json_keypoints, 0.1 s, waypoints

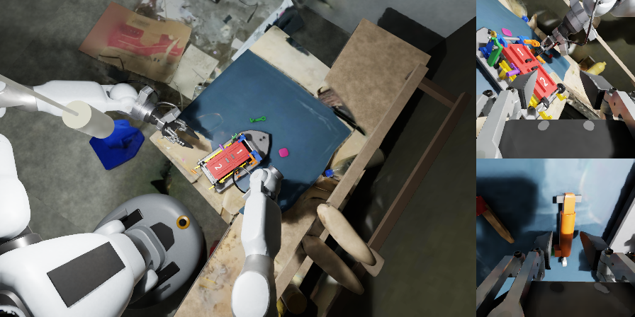R 584 -65 14, 13 4 -99, -15 99 2, 39. L 439 205 181, 36 -90 -24, -64 -43 64, 59. Camera 463 -40 1087, 8 11 -99, 81 -59 0
{"right": {"points": [568.8, -69.4, 132.9, 588.6, -94.1, 13.4, 579.5, -36.0, 14.4]}, "left": {"points": [395.3, 312.8, 209.1, 413.7, 187.9, 205.8, 464.3, 221.6, 155.5]}}

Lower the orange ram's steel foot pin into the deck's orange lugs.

{"right": {"points": [569.6, -67.9, 129.7, 586.6, -74.2, 10.7, 583.4, -54.5, 10.9]}, "left": {"points": [395.3, 313.1, 209.4, 413.7, 188.1, 206.1, 464.8, 222.1, 155.8]}}
